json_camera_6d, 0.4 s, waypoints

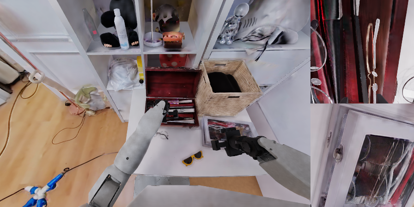R 363 193 619, 2 22 98, -14 -97 22, 80. L 31 98 768, 0 41 91, 0 91 -41, 21. Base. Head 0 58. Camera 804, 0 -53 -85
{"right": {"position": [0.363, 0.193, 0.619], "rotation": [-0.990, 0.141, -0.008, -0.140, -0.966, 0.216], "gripper": 0.080}, "left": {"position": [0.031, 0.098, 0.768], "rotation": [1.000, 0.004, -0.002, -0.004, 0.912, -0.411], "gripper": 0.021}, "base": [0.000, 0.000, 0.000], "head": [0.000, 1.005]}

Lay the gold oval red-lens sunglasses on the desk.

{"right": {"position": [0.363, 0.193, 0.619], "rotation": [-0.990, 0.141, -0.008, -0.139, -0.966, 0.217], "gripper": 0.079}, "left": {"position": [0.036, 0.103, 0.784], "rotation": [1.000, 0.022, -0.006, -0.022, 0.883, -0.469], "gripper": 0.022}, "base": [0.000, 0.000, 0.000], "head": [0.000, 1.005]}
